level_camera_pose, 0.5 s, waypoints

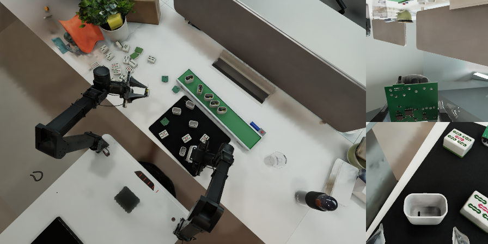R 35 1001 81, -76 60 26, 30 -3 95, 59. L -176 837 350, 98 18 -8, 8 0 100, 38. Camera 1071, 0 97 24, 100 0 0
R509750270424560526530497595059 L456709337598518492508500600038

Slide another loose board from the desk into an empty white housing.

R502755273422557526531499595060 L456709337598518492508500600026
